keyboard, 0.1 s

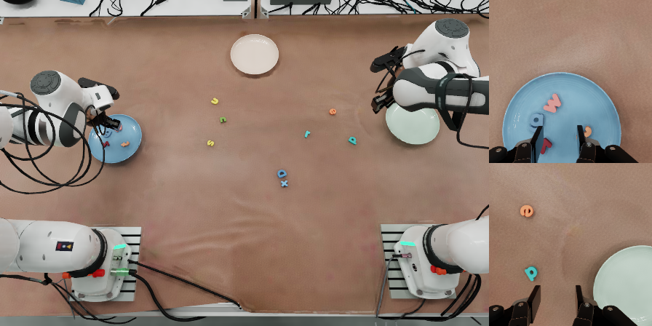R 450 872 484, -1 100 0, 91 1 42, 44. L -481 928 448, -2 98 17, 95 7 -31, 42. Camera 1027, -1 95 32, 100 1 0

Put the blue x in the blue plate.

R> x1 L> d26 s8 q1
